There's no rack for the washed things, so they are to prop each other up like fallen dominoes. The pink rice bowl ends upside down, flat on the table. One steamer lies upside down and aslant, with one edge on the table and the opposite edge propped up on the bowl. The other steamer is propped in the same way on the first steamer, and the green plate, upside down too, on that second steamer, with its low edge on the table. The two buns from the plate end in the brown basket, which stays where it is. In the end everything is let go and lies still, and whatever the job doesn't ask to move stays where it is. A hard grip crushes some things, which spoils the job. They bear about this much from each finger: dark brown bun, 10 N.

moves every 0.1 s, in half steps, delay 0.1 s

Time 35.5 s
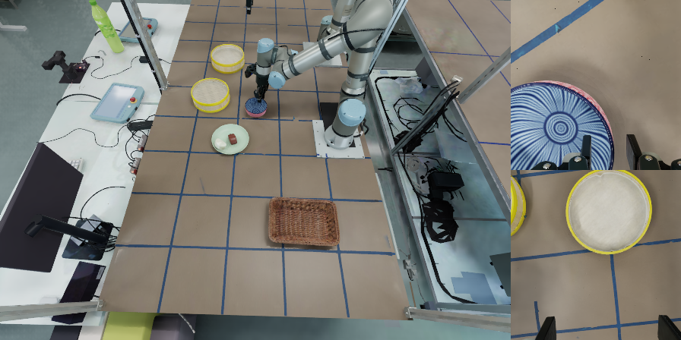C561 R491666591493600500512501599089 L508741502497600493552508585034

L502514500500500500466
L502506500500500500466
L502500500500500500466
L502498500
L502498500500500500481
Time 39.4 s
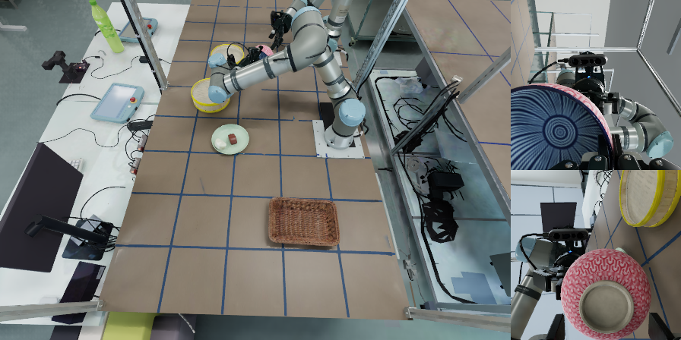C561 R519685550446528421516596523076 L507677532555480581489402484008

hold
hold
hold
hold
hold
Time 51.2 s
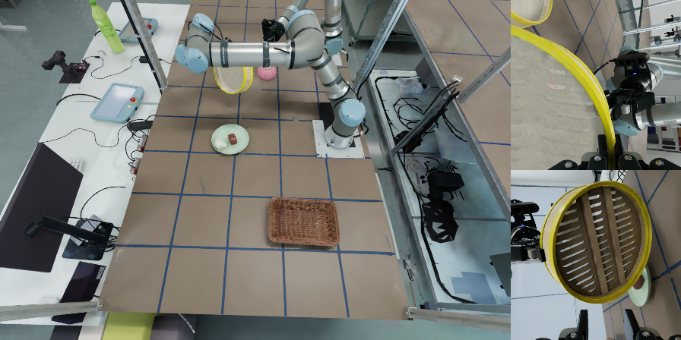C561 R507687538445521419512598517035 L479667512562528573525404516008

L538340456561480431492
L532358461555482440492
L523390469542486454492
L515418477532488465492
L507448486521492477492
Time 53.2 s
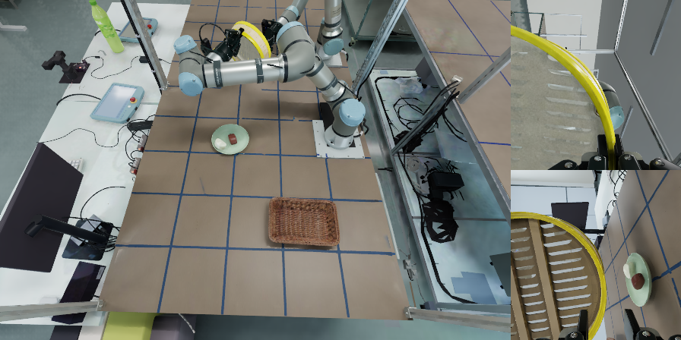C561 R505688535445521419512598517035 L485642505555479581488402483008

R442522404
R442522406
R455518428
R466514445
R478510465
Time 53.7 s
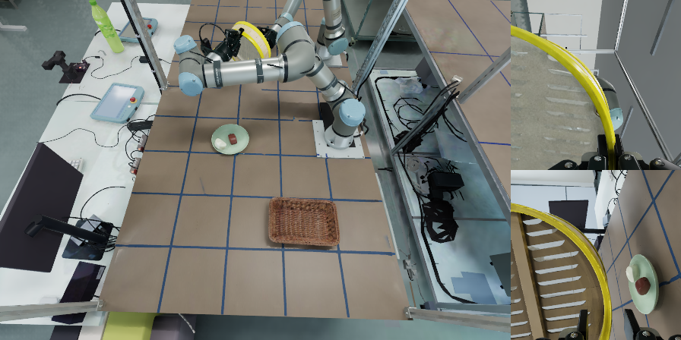C561 R497690523445521419512598517035 L485642505555479581488402483008

R489508480
R494506490
R498504496
R498502498500500500464
R500502498500500500464
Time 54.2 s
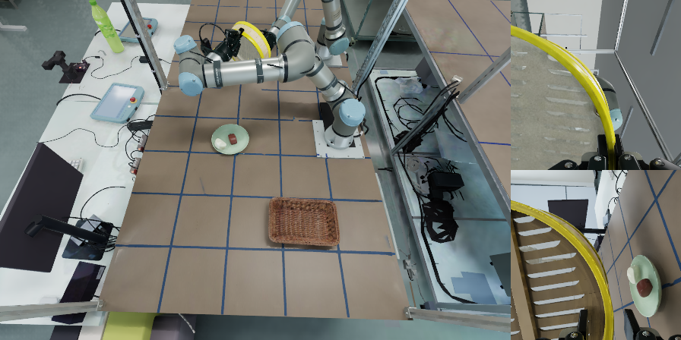C561 R496691520445521419512598517035 L485642505555479581488402483008

R500502498500500500464
hold
R500500500500500500472
R500500500500500500488
R500498500500500500492
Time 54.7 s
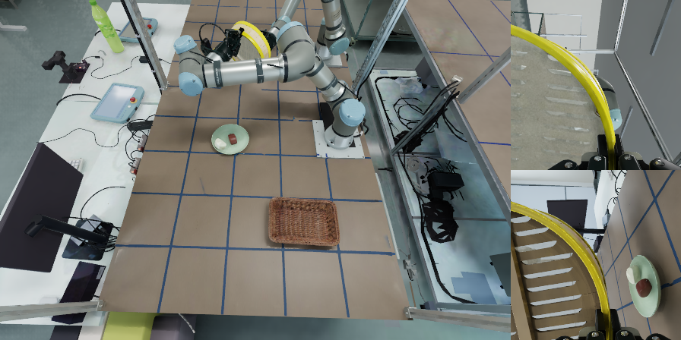C561 R496692520445521419512598517008 L485641505555479581488402483008

R500498500500500500492
R500498500500500500492 L500500500500500500528
L500500500500500500528
L500500500500500500528
R502498502 L500500500500500500528
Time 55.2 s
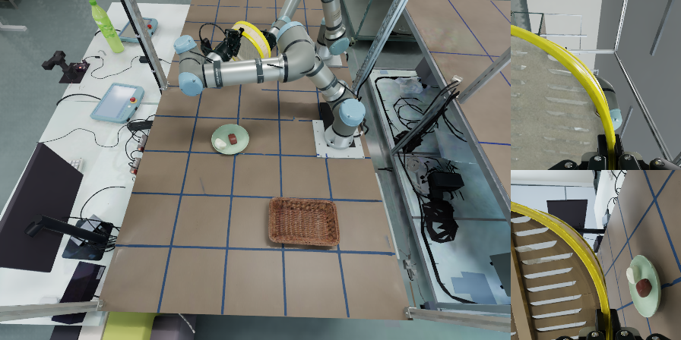C561 R496691520445521419512598517008 L485641505555479581488402483020

R511496516 L489504484500500500516
R519494529502498500492 L481508471
R530500553520494493492 L453518430
R539504572538488488492 L427530395
R540512584555484482492 L414534374
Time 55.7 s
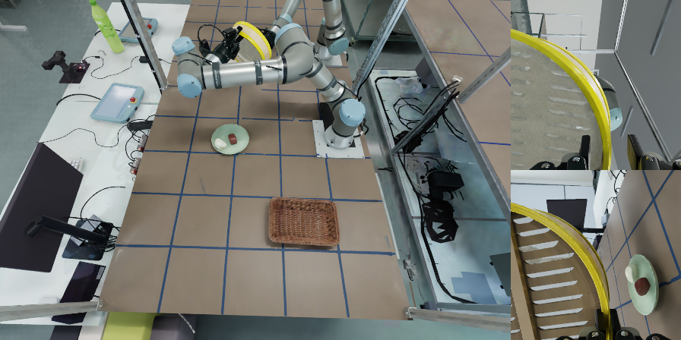C561 R498691524446525419513597521008 L482642501555479581488402483036

R535514571551484484492 L429528395
R539520576563482479492 L431530395
R542526580571478477492 L444524414
R544530592583476472492 L453522428
R546530600591474470492 L468516449
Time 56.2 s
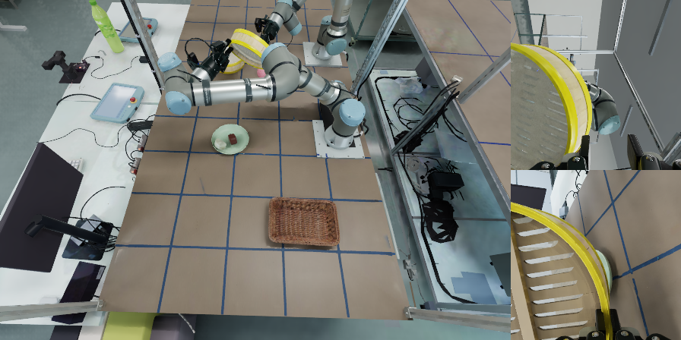C561 R502693535457554428519584551008 L471646485555479581488402483036

R551530608597470468492 L479512467
R555530614603468467492 L489508480
R559528616605468465492 L494504490
R557524616605468465492 L496504494
R555522614603468467492 L498502496
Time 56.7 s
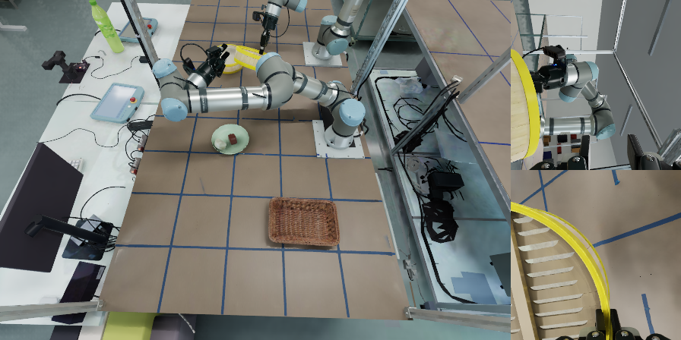C561 R509698551477588460520545587008 L469647481555479581488402483036

R549520612601470468492
R547522612599470468492
R541528604593472470492
R536534595585474472492
R525558571565480479492
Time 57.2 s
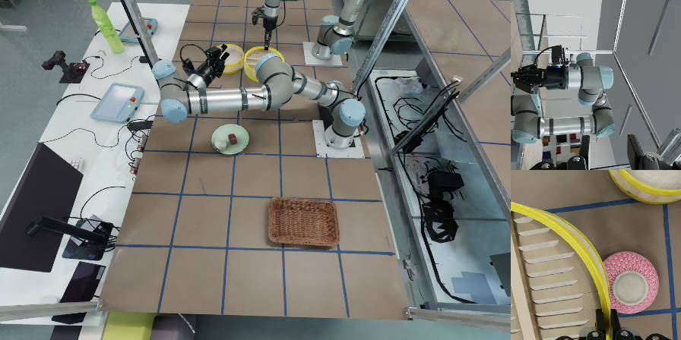C561 R516702567495600506509494599008 L468648481555479581488402483036

R516578549545486486492
R509592530528492491492
R505602518514496495492
R502590510508498498492
R502576506
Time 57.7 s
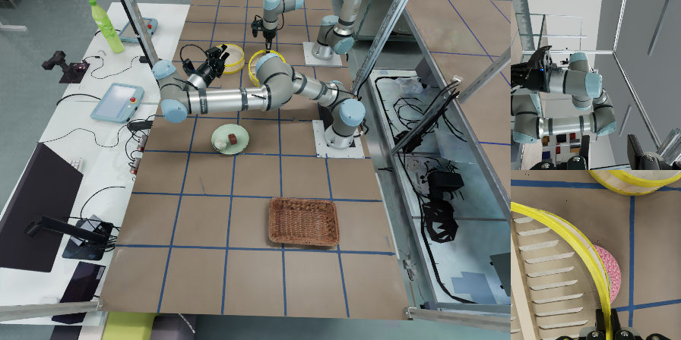C561 R518714573500597525502475597008 L468648481555479581488402483036

R502556502
R502542502
R500528500
R500520500
R500514500500500498526
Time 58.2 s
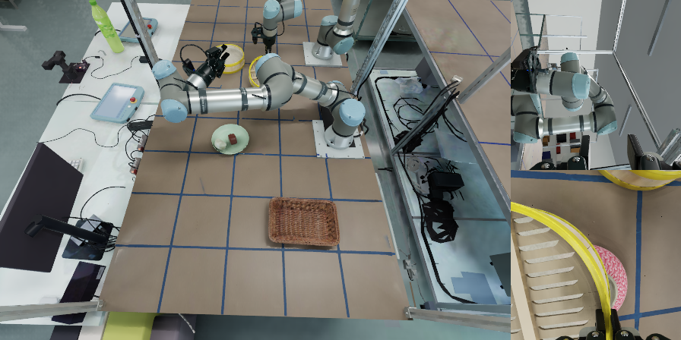C561 R518720573500597526502474597008 L468648481555479581488402483036

R500510502500500498526
R500508502500500498526
R500506502500500498526
R500504502500500500522
R500504500500500500506
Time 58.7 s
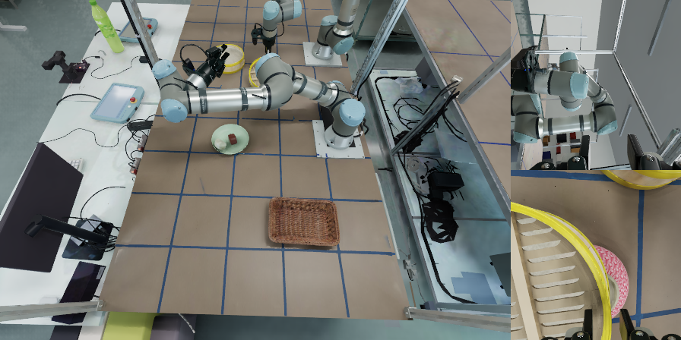C561 R518721573501597526502474597033 L468648481555479581488402483036

hold
hold
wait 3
R502480496 L498508510
R502460490 L495516520
R475434483498500500500 L490538546
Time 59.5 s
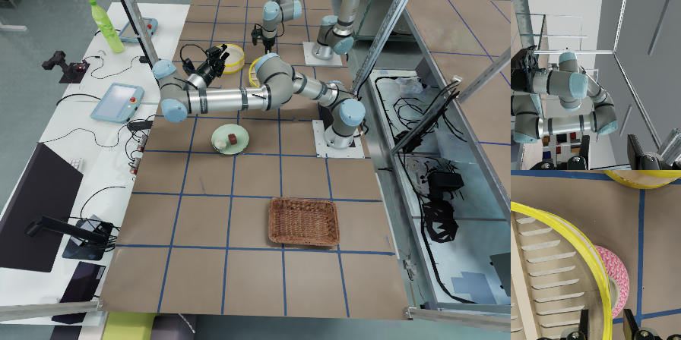C561 R518721573501597526502474597033 L468648481555479581488402483036

R451414478494500500500 L483556573
R393436485488500501500 L480572591
R346462493482500501500 L476582601
R306494502478500501500 L480572589
R280514510474500501500 L483560573
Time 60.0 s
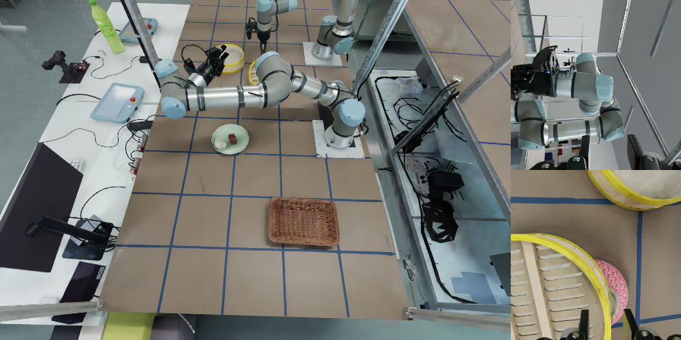C561 R505712571501598521502479598033 L466656493555479581488402483036

R266524514474500501500 L488542549
R260530516472500501500 L491528530
R262534516472500501500 L495518516
R268536516474500501500 L496510508
R316556514478500501500 L498506502
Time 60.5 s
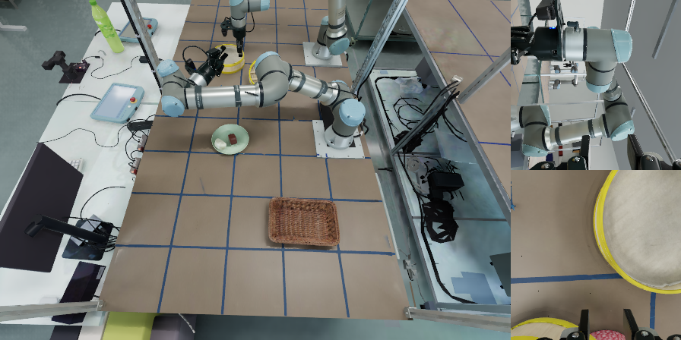C561 R470716572500600507502493600033 L465661499555479581488402483036

R366574510484500501500 L498506500
R416576508490500500500 L500504500
R452570504
R476550503
R488532503
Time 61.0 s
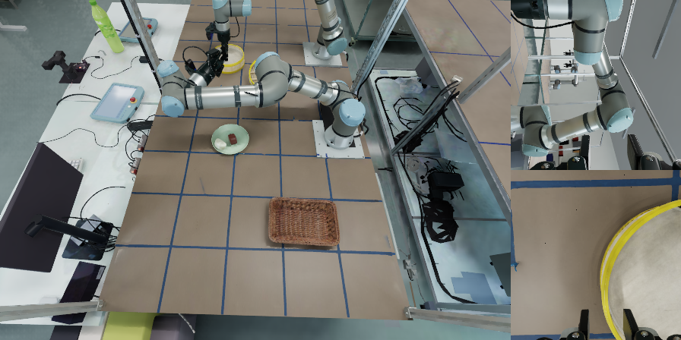C561 R454726573500600500502500600033 L464662499555479581488402483036

R494518502
R498510502
R498504502
R500502500
hold
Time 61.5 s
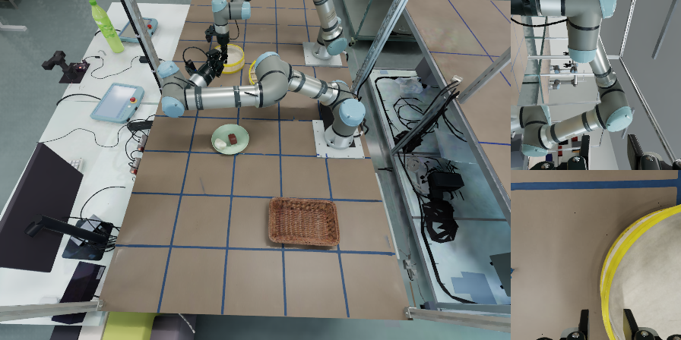C561 R453729573500600500502500600033 L464662499555479581488402483036

hold
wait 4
R500518500
R500538500
R500560500
R500580500
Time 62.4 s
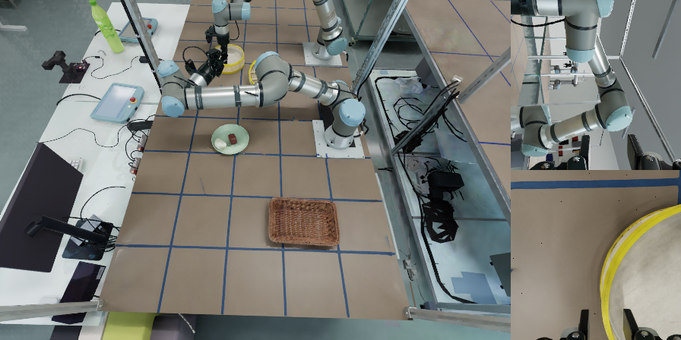C561 R453731573500600500502500600033 L465662499555479581488402483036

R500572500
R500562500
R500542500
R500526500
R500512500500500500466
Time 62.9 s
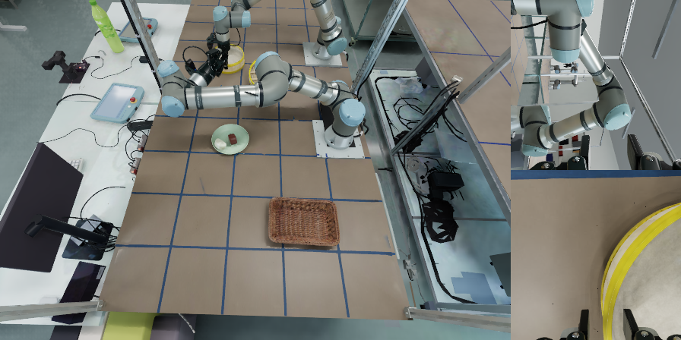C561 R453740573500600500502500600033 L465662499555479581488402483036

R500504500500500500466
R500498500500500500466
R500494500
R500494500500500500474
R500494500500500500490
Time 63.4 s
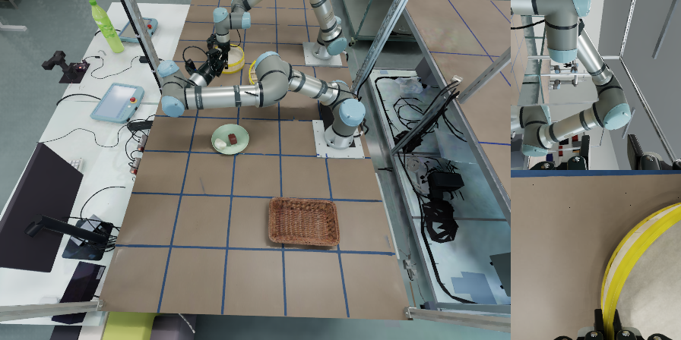C561 R453741573500600500502500600008 L465662499555479581488402483036

R500494500500500500491
R500494500500500500491
R500494500500500500491
R498494500
R498494500
R496494500
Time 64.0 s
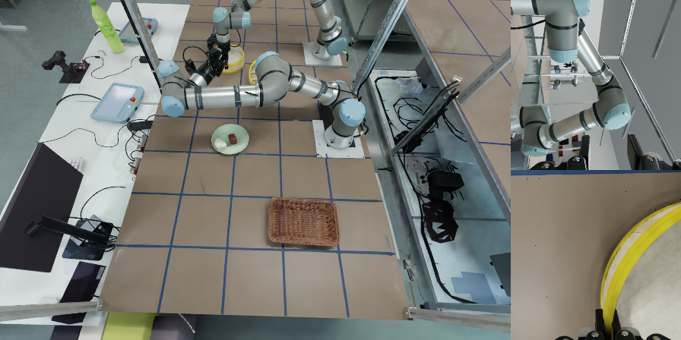C561 R454740573500600500502500600008 L465662499555479581488402483036

R498496500
hold
hold
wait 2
R500486500 L515494523
R500468500 L532488549
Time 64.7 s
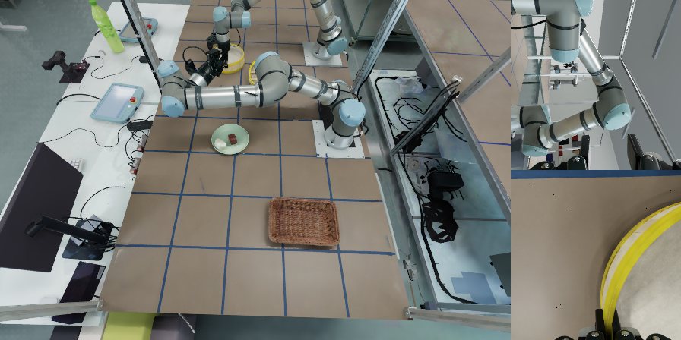C561 R453740573500600500502500600008 L465662499555479581488402483036

R500420500 L547480572
R500376500 L560472589
R502334498 L549478572
R504306496496502500491 L536484552
R513292487488504505491 L521488531
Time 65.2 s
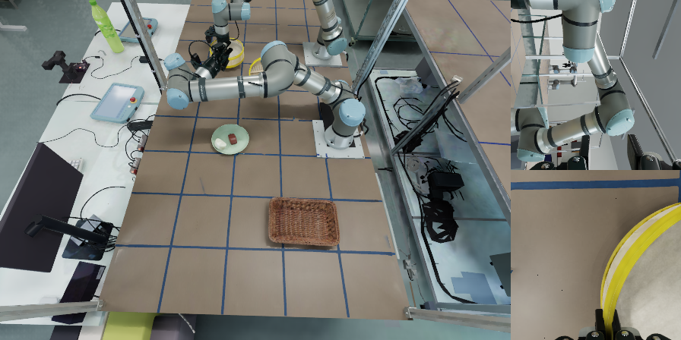C561 R453724573500600500502500600008 L471660509555479581487402483036

R523284477478508507491 L513492515
R536286462464514512491 L506494508
R548290450453518514491 L504496504
R559304437439522519491 L502496504
R567316427431526521491
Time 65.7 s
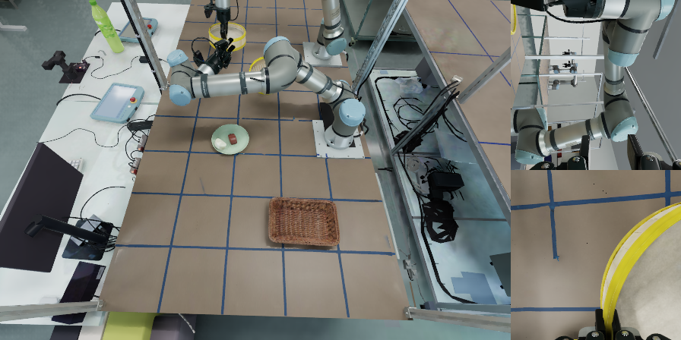C561 R457692568494598484508517598008 L473659511555479581488402483036

R577334419423528523491
R580346412417530526491
R584356408411532528491
R586360406409532528491
R588372406407532528491
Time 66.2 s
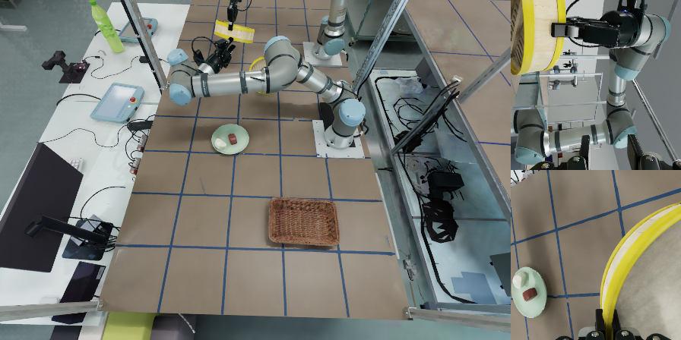C561 R470666554474579444518561577008 L473658512555479581488402483036

R590382406407532528491
R590410408409532528491
R590436412411530528491
R585464422421526525491
R579482430429522521491
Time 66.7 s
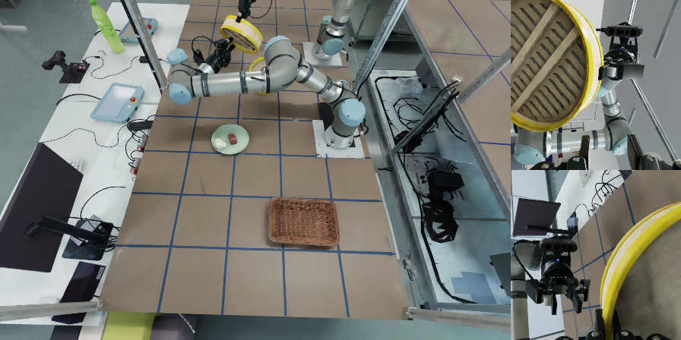C561 R479653542454546424517588544008 L473658512555479581488402483036

R568494443443518517491
R556502454454514512491
R541504468468508507491
R525504481480504505491
R514506489490502502491
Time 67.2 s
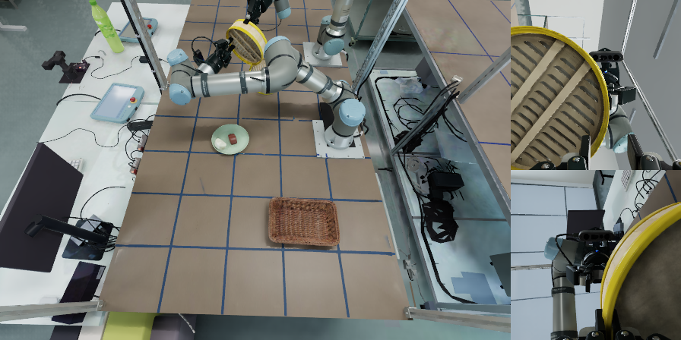C561 R487652535446523419512597519008 L473659512555479581488402483036

R506506496
R504506498
R502506498
R500504498
hold
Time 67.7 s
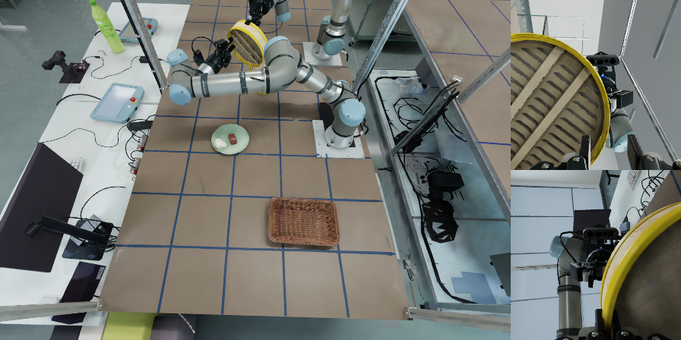C561 R488652535445521419511598517008 L473659512555479581488402483036

hold
hold
hold
hold
hold
hold
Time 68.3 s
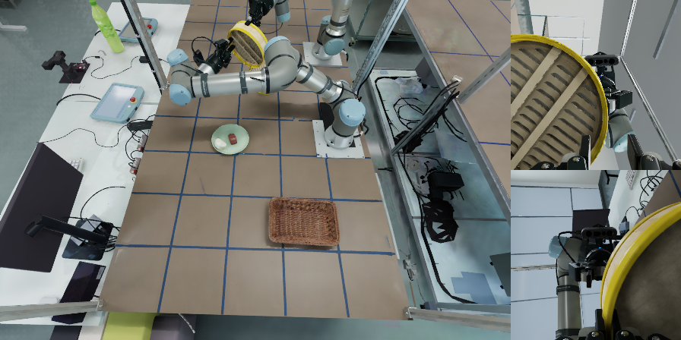C561 R488653534445521419512598517008 L473659512555479581488402483036

hold
L511496516
L519492531
L539484564
L556476592
L560474595
L560476593
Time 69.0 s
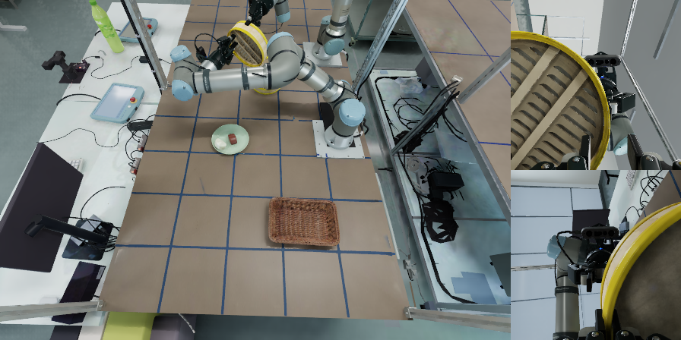C561 R488652534445521419512598517008 L477657519555479581487402483036

L549480572
L536486554
L524490535
L515494521
L509496512
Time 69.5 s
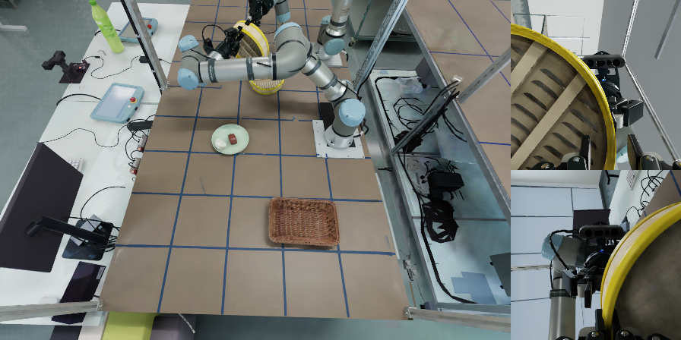C561 R488652534445521419511598517008 L483655528555479581488402483036

L504498506
L502498504500500502464
L502498504500500502464
L502498502500500502464
hold
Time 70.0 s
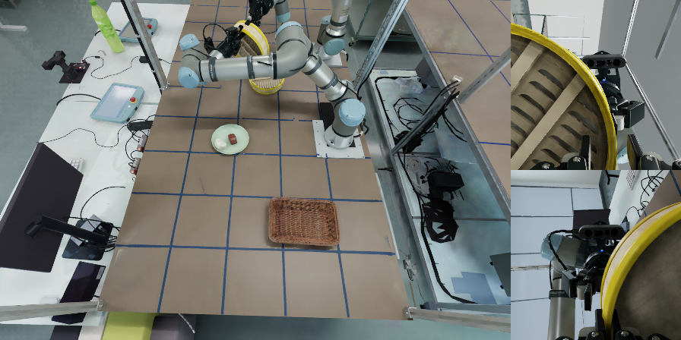C561 R488652534445521419512598517008 L484654529555479581488402483021

L500498500500500500479
L500500500500500500492
L500500500500500500492
L500500500500500500492
R500500500500500500527
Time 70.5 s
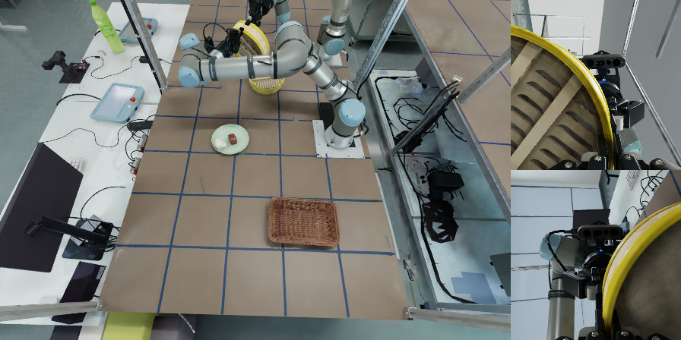C561 R488652535445521419512598517008 L484654529555479581488402483008

R500500500500500500527
R500500500500500500527
R500500500500500500527
R511498516500500500524 L491504484
R519494529500500500507 L483510471
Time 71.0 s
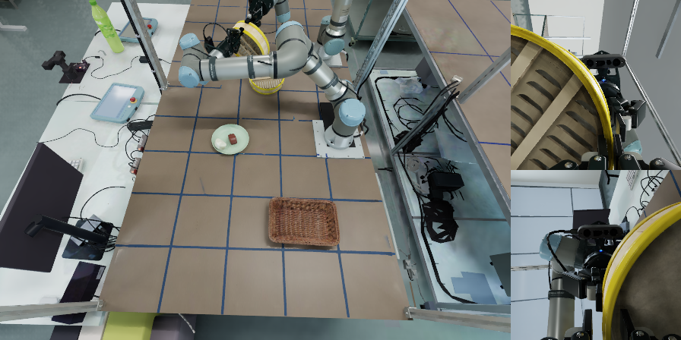C561 R488652535445521419512598517035 L484654529555479581489402483008

R547484570 L497532466480492505492
R571474605 L511556466460486512492
R584468624 L537578476439478519492
R592466632 L559590485421474523492
R577472611 L572600493411468528492
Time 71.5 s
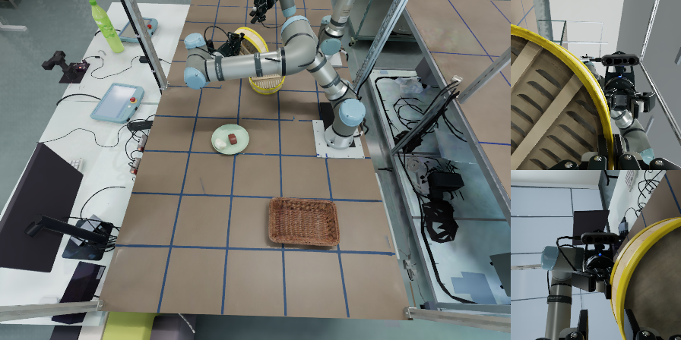C561 R497649548445521419512598518035 L486661525551497586495400500008

R564478587 L580606497405466528492
R542486556 L584610498401464530492
R525492533 L590616500397462533492
R513496517 L594620500391460535492
R506498510 L598624500388458537492
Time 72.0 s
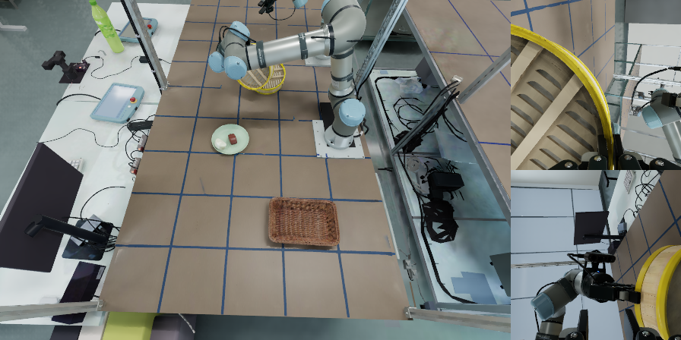C561 R504646558445521419512598517035 L497675525538540583505409542008

R502500504 L600626498386456541492
L598626496384454541492
L590624494390456541492
L580620493400458540493
L558616491425468531493
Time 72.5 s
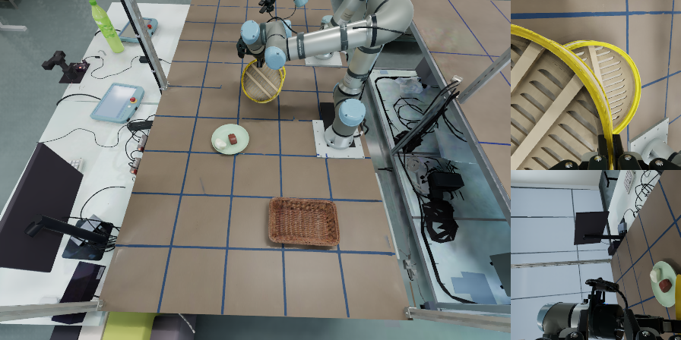C561 R505646559445521419512598517035 L512694525514585551507448585008

L540618494449476524493
L522616495471484515493
L512616497484492509493
L506598498492496504493
L504580498
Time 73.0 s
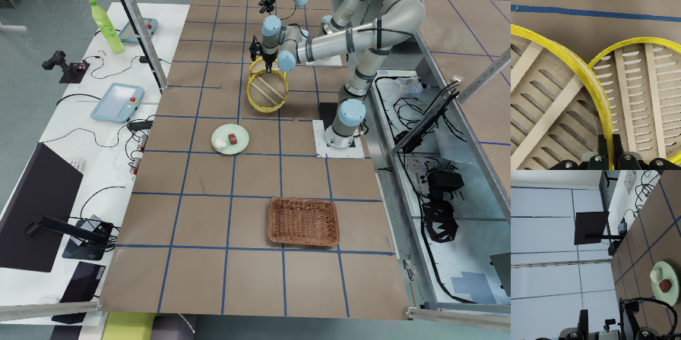C561 R505646559445521419511598517035 L517711524501595532502468595008

L502558498
L502544498
L500528500
L500518500
L500512500498498498526
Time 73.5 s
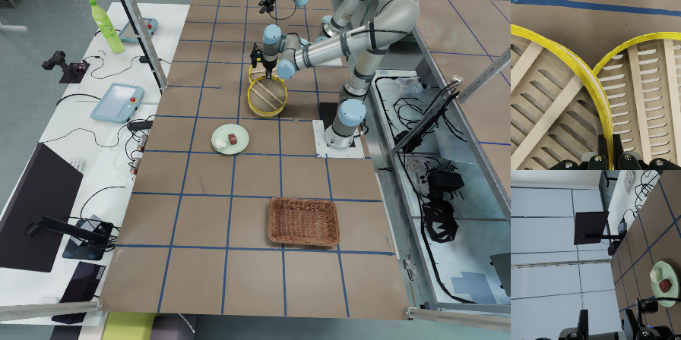C561 R505646559445521419512598517035 L517718524500595532502468595008

L500508500498498498526
L500506498498498498526
L500504498500500498526
L498502500500500500515
hold
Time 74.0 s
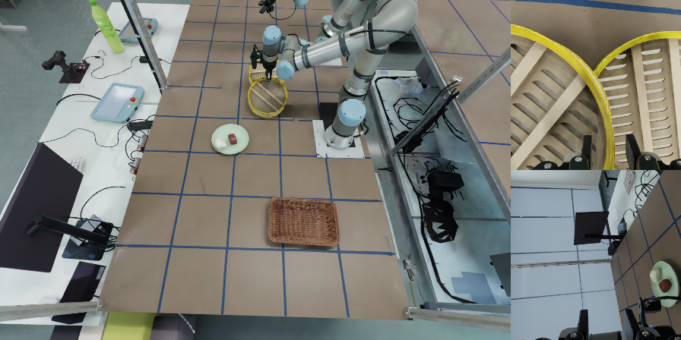C561 R505646559445521419512598517035 L518719524501595531501469595034

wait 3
L500482494
L500466490
L493440466498506500500
L483420443498512502500
L460440404494528504526
L438466369490544506526
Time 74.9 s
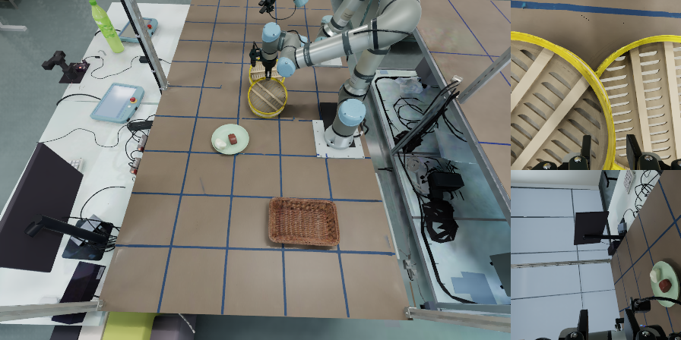C561 R505646559445521419512598517035 L516712520501595530505470595034

L419498341486558509526
L406518322482568511525
L400534312482572511511
L396540308480576511500
L393542306480576511500
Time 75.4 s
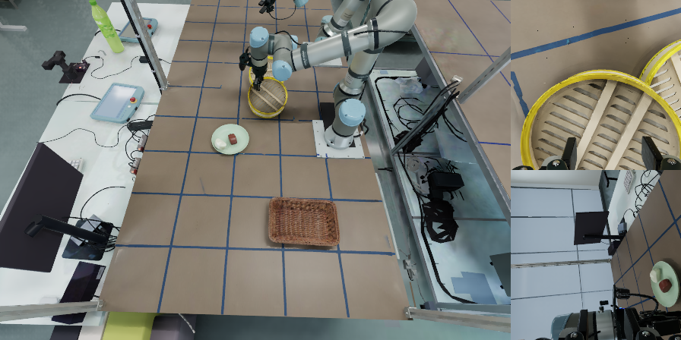C561 R505646559445521419512598517035 L502713495504597522536478590060

L393544304480576511500
L393544304480578511500
L393544304483578513500
L391544305483578513500
L391544305483576513500
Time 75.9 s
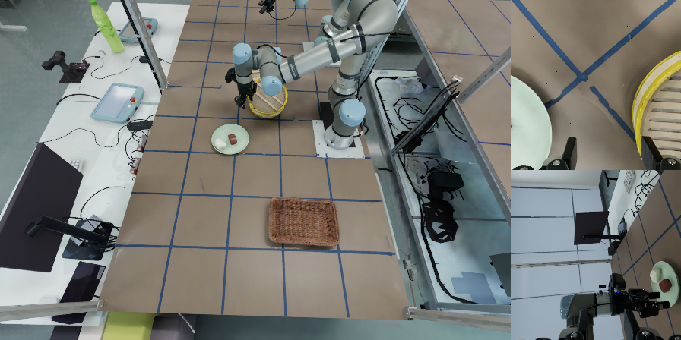C561 R505646559445521419512598517035 L486720466504599511571489570060

L398548314482572511500
L402552326482568511500
L426566367486552507500
L450580406490536504500
L471576443494522502500
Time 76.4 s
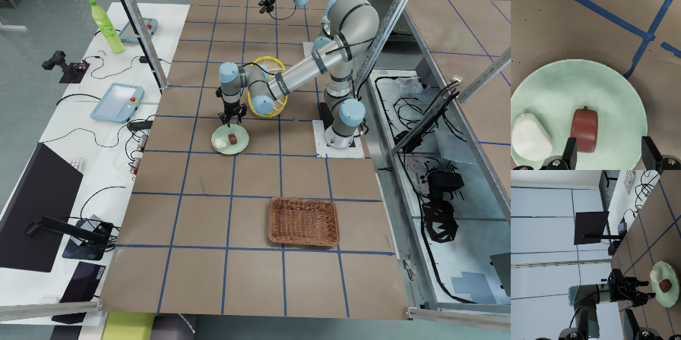C561 R505646559445521419512598517035 L472728441501600502590498543060

L485568471496512502500
L495550486498506500500
L500532494
L502518498
L502510498
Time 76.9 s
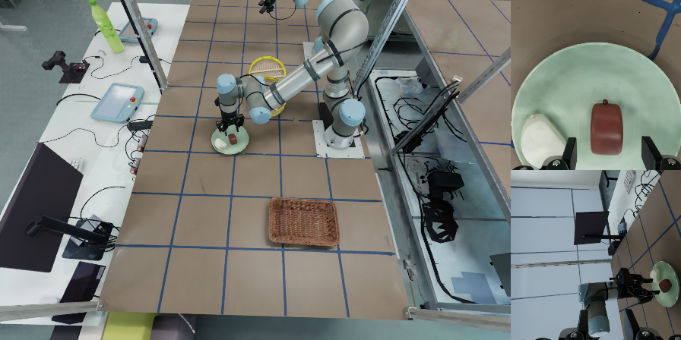C561 R505646559445521419512598517035 L470736438500600500592500538060

L502506500
hold
hold
hold
hold
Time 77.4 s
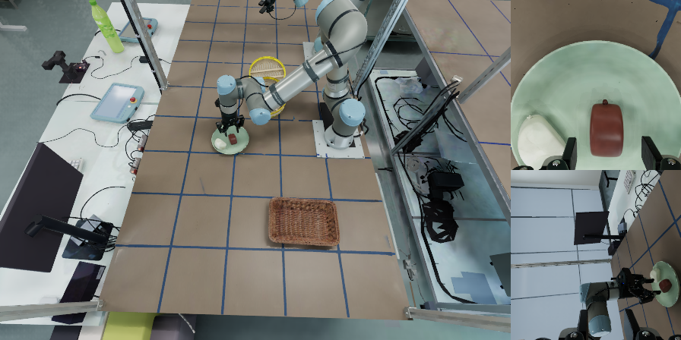C561 R505646559445521419512598517035 L470737438501600500592500538060

hold
L500518500500502500500
L498536500500504500500
L498560500
L498578500
L498572502
L500560502
L500540502
